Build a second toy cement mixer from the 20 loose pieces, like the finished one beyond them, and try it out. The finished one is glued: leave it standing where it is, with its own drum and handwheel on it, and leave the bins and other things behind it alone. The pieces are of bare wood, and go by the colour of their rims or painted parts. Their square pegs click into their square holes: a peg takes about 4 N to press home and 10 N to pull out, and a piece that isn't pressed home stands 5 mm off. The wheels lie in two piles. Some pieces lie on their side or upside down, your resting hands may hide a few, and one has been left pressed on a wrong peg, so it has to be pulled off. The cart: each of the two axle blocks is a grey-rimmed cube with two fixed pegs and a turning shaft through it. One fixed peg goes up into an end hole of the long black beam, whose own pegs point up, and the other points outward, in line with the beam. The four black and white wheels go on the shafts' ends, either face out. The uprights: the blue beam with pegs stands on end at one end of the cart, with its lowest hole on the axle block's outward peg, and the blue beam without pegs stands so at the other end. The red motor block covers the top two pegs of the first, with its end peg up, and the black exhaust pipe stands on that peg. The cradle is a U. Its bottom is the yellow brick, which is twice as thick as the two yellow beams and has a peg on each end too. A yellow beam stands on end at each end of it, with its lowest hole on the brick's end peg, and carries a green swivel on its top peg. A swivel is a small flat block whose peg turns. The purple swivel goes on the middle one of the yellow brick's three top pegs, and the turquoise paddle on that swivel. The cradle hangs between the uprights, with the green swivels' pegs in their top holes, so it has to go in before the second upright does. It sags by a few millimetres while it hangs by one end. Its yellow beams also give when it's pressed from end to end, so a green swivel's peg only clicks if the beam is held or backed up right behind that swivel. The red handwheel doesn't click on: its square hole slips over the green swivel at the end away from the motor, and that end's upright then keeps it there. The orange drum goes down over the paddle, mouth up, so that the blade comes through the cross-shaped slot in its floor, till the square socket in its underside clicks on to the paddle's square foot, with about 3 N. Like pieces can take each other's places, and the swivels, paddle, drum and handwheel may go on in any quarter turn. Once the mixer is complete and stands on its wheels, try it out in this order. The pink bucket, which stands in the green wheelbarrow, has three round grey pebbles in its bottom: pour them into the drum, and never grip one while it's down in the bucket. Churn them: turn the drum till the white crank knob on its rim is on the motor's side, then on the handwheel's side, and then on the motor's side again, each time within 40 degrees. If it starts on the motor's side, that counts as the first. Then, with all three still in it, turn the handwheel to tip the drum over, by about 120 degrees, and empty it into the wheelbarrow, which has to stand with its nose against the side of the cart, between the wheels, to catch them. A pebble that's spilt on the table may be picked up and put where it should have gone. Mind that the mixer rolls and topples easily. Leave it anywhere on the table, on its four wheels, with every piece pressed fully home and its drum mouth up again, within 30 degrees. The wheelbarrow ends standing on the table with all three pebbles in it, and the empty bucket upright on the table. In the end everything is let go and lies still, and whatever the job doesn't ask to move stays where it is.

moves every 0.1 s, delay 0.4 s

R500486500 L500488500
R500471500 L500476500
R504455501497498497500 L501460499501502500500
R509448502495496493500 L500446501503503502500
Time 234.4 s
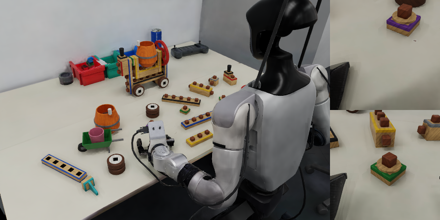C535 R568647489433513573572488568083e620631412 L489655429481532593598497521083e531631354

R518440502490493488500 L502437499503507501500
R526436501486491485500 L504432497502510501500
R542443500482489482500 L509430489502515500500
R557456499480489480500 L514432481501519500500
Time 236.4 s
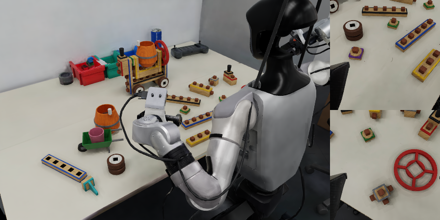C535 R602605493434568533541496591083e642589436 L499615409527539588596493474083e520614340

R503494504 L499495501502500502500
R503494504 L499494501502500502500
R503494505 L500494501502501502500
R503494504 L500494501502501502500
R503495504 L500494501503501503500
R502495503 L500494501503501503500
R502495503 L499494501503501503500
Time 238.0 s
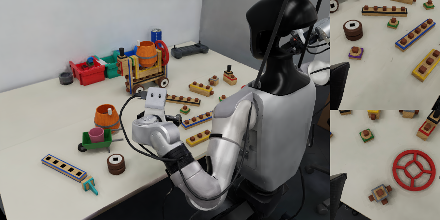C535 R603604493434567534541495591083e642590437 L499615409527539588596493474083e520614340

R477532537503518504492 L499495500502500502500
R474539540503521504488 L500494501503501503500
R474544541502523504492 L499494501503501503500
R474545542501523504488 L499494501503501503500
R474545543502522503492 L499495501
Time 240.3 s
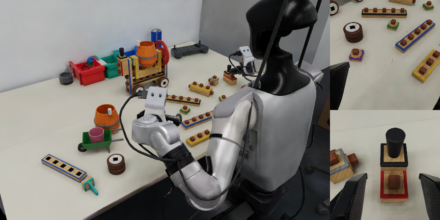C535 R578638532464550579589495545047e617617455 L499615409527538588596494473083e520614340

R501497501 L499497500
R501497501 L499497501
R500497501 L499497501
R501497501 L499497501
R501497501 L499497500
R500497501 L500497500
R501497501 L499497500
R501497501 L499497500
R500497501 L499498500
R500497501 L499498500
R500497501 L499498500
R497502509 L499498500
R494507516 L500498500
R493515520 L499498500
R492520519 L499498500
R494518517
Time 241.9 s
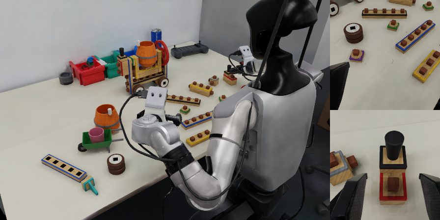C535 R578637532464550579590494544047e616616455 L499615409527538589596495473083e520614340

R494517514499500499500
R495515511
R494514510
R497509506
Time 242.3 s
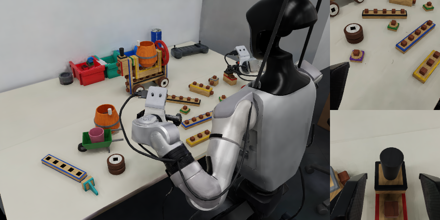C535 R576641540465548580590494543047e610615459 L499615409527537589596495473083e520614340

R498506502
R498502499
R496501499
R496500499
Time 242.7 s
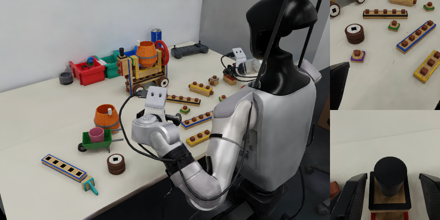C535 R575645544466549580591494542047e605614461 L498614409527537589596495473083e520614340

R496500499
R496500499
R496500499
R496500499
R496499499
R496499499
R496499499
R496499499
R496499499
R496499499
R496499499
R497499500
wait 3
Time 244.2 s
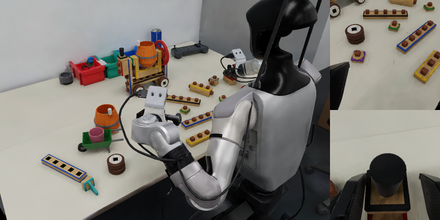C535 R574646544466549580590494543046e604614462 L498614409527537589596496473083e520614340

hold
hold
hold
hold
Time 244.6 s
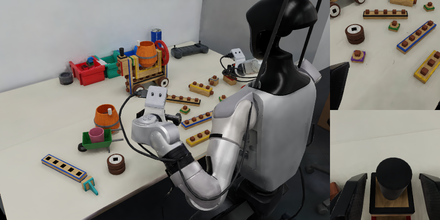C535 R574645544465549580590494543046e604614462 L498614409527537589596496473083e520614340

R500500500501500500460
R500500500501500500460
R500500500500500500467
R501501500500500500470
R501501499500500500470
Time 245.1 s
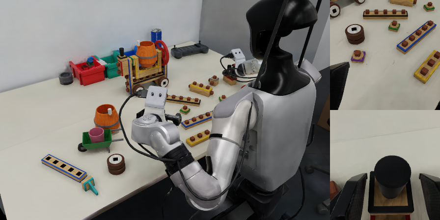C535 R574645544465549580590494543033e604614462 L498614409527537589596496473083e520614341

R501501500500500500470
R501500499
R501501499
hold
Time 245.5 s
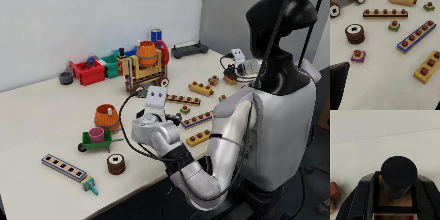C535 R574645544465549580590494543031e604614462 L498614409527537589596496473083e520614341

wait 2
R500488499 L501500509500499493500
R499475498499500501490 L501499518500498486500
R487467488494498509490 L503500530499496476492
R475465479490496517490 L504502535499496469492
R460464467486493525490 L505504540498496465489
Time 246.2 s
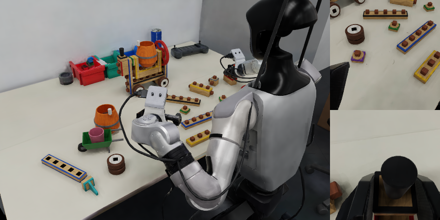C535 R573645544464549580589493544031e604614462 L498614409527537589596495473083e519615342

R455463462484492529490 L505505541497496463493
R450463457482490531490 L507506543497497462491
R450463456482490532490 L508506543497497461494
R449462456482489532490 L508506543498498462491
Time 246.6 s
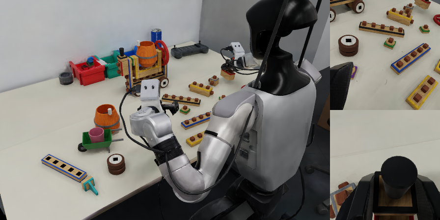C535 R566635538454550573587511548031e605614462 L498612422531526592592469478073e512617350

R449463456482489533490 L508504543498498463493e500513536
R450468456482489532490 L508502543499498464490e503511534
R450472456482489532490 L507499545500497464493
R450475456482489532490 L507497545501497465491
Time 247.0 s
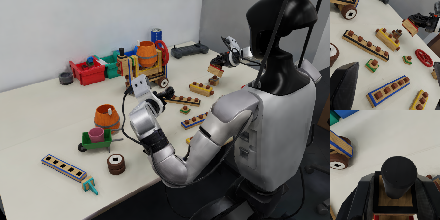C535 R551627525433546558574546549031e601616461 L498613435533513594575436483064e507623363

R451476457483490533490 L506497545501497466494
R452478459483490532490 L507496541501498471494
R454481460484491530490 L507496537501499476500
R461483466487492525490 L507494530501500486500
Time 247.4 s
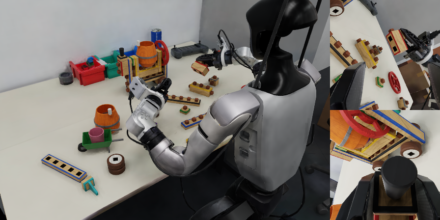C535 R532620510413528540544579542031e590622456 L499614450530500595543411487053e508627376

R467488470489493521490 L508493527501501494500e510497529
R480493482494495512490 L510494518e508497522
R489497488498496505490 L509496510
R495498493500497501490 L506497503
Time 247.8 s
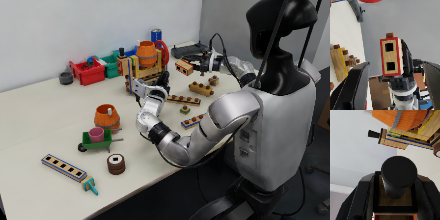C535 R515614496404501528508596525031e581626448 L500615464524490597511401488046e513630388

R495497493501497501490 L509495503501503501500
R496497493501497501490 L510493503502503501500
R496497493501497501490 L510493504502503501500
R496497493501497501490 L510492503502503501500
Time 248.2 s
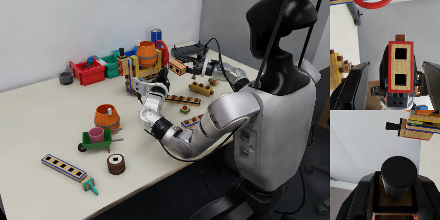C535 R509613492404490526495598518031e577627444 L500615468522490597507401488046e515629393

R495497493501497501490 L510492503502503502500
R495497493 L510492503502503502500
R495497493 L510491503503504501500
R496496493 L510492503503504501500
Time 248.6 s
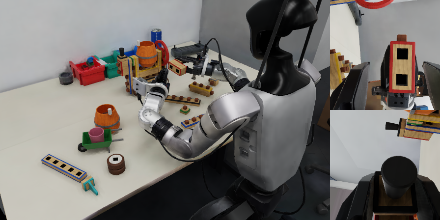C535 R509613492404490526494598518031e577627444 L500615469521491597506401489046e515629394

R495496493 L510492503503503501500
R495496493 L510492503502503502500
R496496493 L510492503502503502500
R496496493 L509493503502503502500
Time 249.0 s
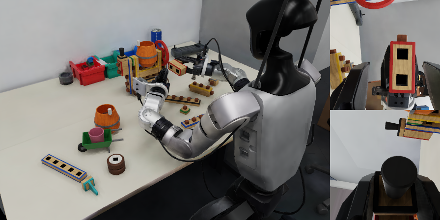C535 R509613492404490526494598518031e577627444 L500615469521491597506401489046e516629394

R496496493 L509492503502503502500
R495496493 L510492503502503502500
R495496493 L509492503502503502500
R496496494 L509492503502503502500
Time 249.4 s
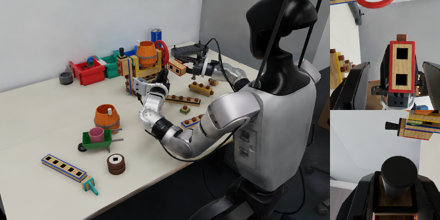C535 R509613492404490526494598518031e577627444 L500615469522490597506401489046e516629394

R497496495 L509492503502503502500
R497496495 L510492503502503502500
R497496495 L509492503502503502500
R497496495 L510492503503503501500
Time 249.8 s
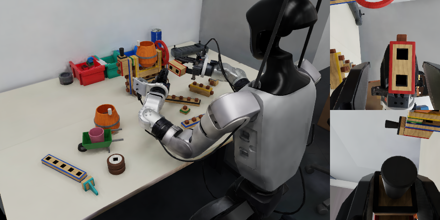C535 R509613492404490525495598518031e577627444 L500615469522491597506401489046e516629394

R497496495 L509492503503503501500
R498496496 L510492503502503501500
R499496497 L509493503502503502500
R499497498 L509493503502503502500
R499498499 L509492503503503501500
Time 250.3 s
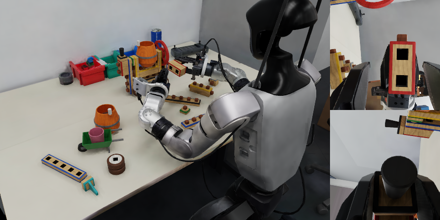C535 R508613491404490524494598518031e577627444 L500615469522490597506401488046e516629394

L509493503502503502500
L509493503502503502500
L509493503502503502500
L509493503502503501500
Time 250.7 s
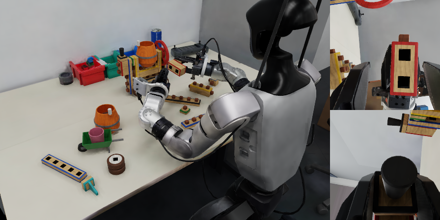C535 R508612491404489524493598518031e577627444 L500615469522490597507401488046e516629394

L509493503502503501500
L509493503502503502500
L509493503502503502500
L509493503502503501500
L509493503502503501500
L509493503502503501500
L509493503502503501500
L509493503502503502500
L509493503502503502500
L507494502501502501500
L505495501
L505495501
L504495501
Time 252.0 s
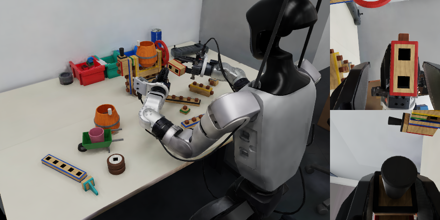C535 R508612490403489524493598518031e577627444 L501614469522490597507401488046e516629394

L504495501
L504496501
L504496501
L504496501
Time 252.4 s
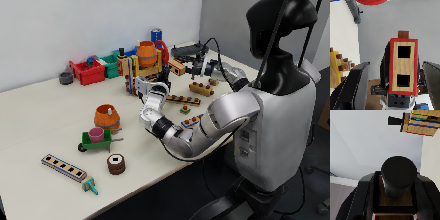C535 R508612490403489524493598518031e577627444 L501614469523490597507401488046e516629394

L504496501
L504496501
L503496501
L503497501
L507494509501503501500
L511492517501504501500
L513493523501504501500
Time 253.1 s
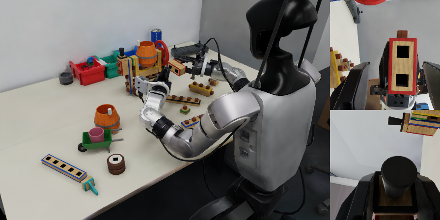C535 R508612490403489524493598518031e577627444 L502614469523490597507401488046e516629395

L513496524e506492522
L510498520e507493520
L507499516
L502501513
L505499514
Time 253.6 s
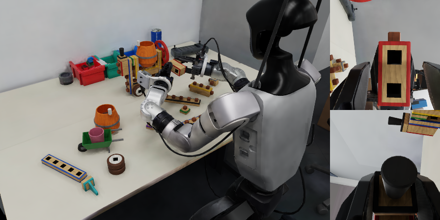C535 R508612490403489524493598518031e577627444 L505611475526488596507401486046e516627399

L504499510
L505499506
L503499502
L503498502
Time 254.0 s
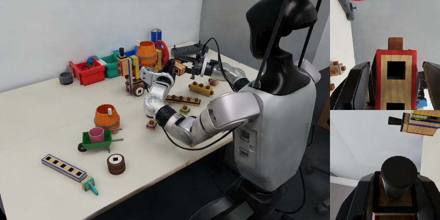C535 R508612490403489524493598518031e577627444 L506611480526488596507401486046e517625403

L503498502
L503498502
L503497502
L503497501
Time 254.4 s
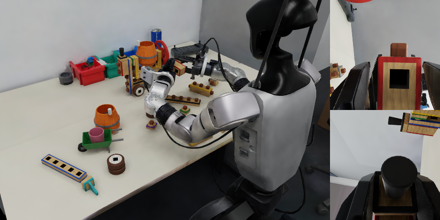C535 R508612490403489524493598518031e577627444 L506611481526489596507401486046e517625404

L503497501
L503498501
L503497501
L503497501
L503497501
L503497501
L503497501
L503497501
L503497501
L503498501
L502499501
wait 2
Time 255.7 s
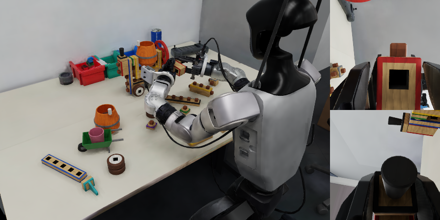C535 R508612490403489524493598518031e577627444 L507611482526489596507401486046e517625404

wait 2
L500500500500500500460
L500500500500500500460
L500500500500500500468
L500500500500501500470
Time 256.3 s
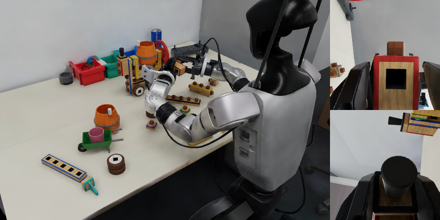C535 R508612490403489524493598518031e577627444 L507610482527488596507401486046e517625404

L500500500500501500470
L500500500500500500470
hold
hold
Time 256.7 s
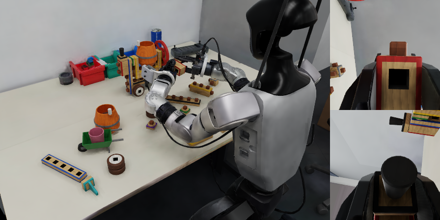C535 R508612490404488523493598519031e577627444 L507610482527489596508401486031e517624404

hold
hold
R503501504500502499490 L496500498
R506502508 L493501497500499500490
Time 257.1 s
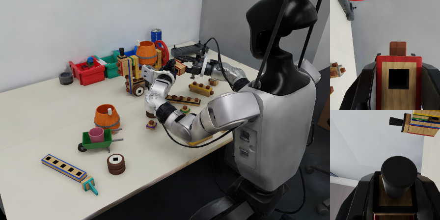C535 R508612491404488524493598518031e577627444 L507610482527489596508401487031e517624404

R508502511500504499490 L490502496500498500490
R510501514500505500490 L487502496499497500490
R512501517499506500490 L484502495499495500490
R515501521499508500490 L481502495499494500490
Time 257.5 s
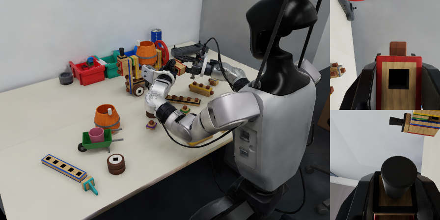C535 R508612490403489523493598519031e577627444 L507611482527489596508401486031e517624404

R514501521499508500490 L481502495499494500490
R514501521499508500490 L481502496499494500490
R513501521499508500490 L481502496499494500490
R513501521499508500490 L481502496499494500490
